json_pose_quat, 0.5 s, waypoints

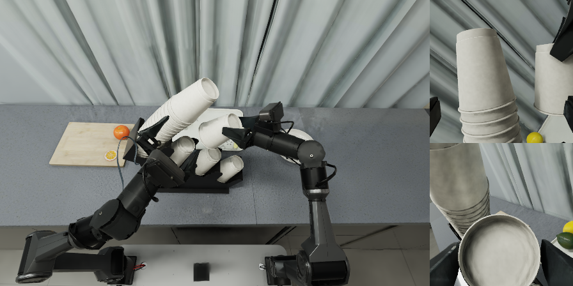R 309 -86 394, 50 85 -17, 78 -53 -34, 64. L 227 46 446, 89 -46 2, -29 -60 -75, 104. Camera -82 -27 883, 56 -2 -83, 1 -100 3
{"right": {"position": [0.309, -0.086, 0.394], "rotation": [0.413, -0.721, -0.255, -0.494], "gripper": 0.064}, "left": {"position": [0.227, 0.046, 0.446], "rotation": [0.131, -0.552, 0.429, -0.703], "gripper": 0.104}}

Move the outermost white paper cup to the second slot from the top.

{"right": {"position": [0.333, -0.016, 0.359], "rotation": [0.409, -0.720, -0.353, -0.435], "gripper": 0.054}, "left": {"position": [0.259, 0.047, 0.443], "rotation": [0.179, -0.584, 0.330, -0.720], "gripper": 0.106}}
